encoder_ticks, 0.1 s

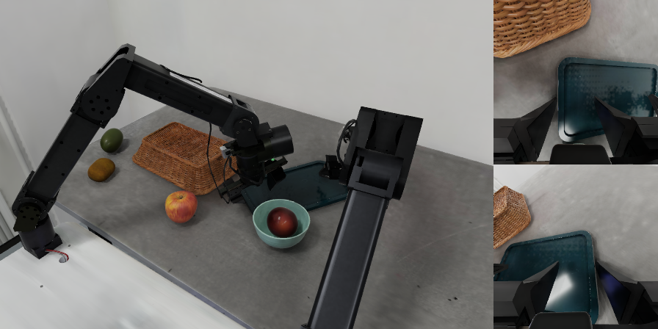R joints 5 143 115 -37 -44 -33, 545 -130 26, 21 69 -69, 79 -54 -29, 66. L joints -47 129 100 -48 -19 -103, 372 -2 25, 36 9 -93, 80 -54 25, 67. Camera -199 -345 585, 68 45 -58, 54 -84 -1
2106,3679,3359,1630,1545,1671,66,1518,3518,3181,1504,1835,877,67

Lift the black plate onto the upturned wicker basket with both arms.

2123,3695,3403,1600,1536,1685,66,1535,3504,3178,1518,1838,896,66
